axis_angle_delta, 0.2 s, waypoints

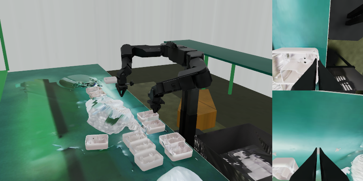R 466 -89 49, 2 0 -100, -12 99 0, 7. L 354 303 52, -1 -16 -99, -100 -3 1, 2. Camera 998 1680 765, -33 -88 -34, -94 35 0

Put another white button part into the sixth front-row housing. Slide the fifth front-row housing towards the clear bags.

right position: -0.3 0.2 0.3; rotation: 0.64 0.47 0.60 0.8; gripper: 0.0
left position: 0.1 -0.6 1.7; rotation: -0.35 -0.57 -0.74 1.5; gripper: 0.0
